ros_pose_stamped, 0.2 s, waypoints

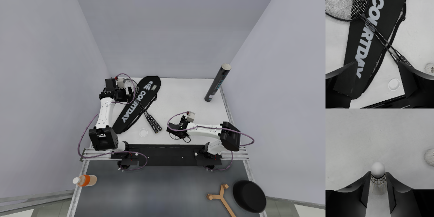R 215 -146 107, 82 -37 -44, -41 -91 0, 29. L 360 294 209, 64 -25 -72, -12 -97 23, 86. Camera -172 45 965, 51 -2 -86, 0 -100 2
right_pose: {position: {x: 0.2148, y: -0.1460, z: 0.1068}, orientation: {x: 0.830, y: -0.179, z: 0.518, w: 0.109}}
right_gripper: {position: 0.0292}
left_pose: {position: {x: 0.3598, y: 0.2938, z: 0.2091}, orientation: {x: 0.928, y: -0.017, z: 0.348, w: 0.130}}
left_gripper: {position: 0.0859}

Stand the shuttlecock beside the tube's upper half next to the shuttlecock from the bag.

right_pose: {position: {x: 0.2067, y: -0.1473, z: 0.1075}, orientation: {x: 0.765, y: -0.115, z: 0.628, w: 0.079}}
right_gripper: {position: 0.0189}
left_pose: {position: {x: 0.3598, y: 0.2939, z: 0.2091}, orientation: {x: 0.928, y: -0.018, z: 0.348, w: 0.130}}
left_gripper: {position: 0.0860}
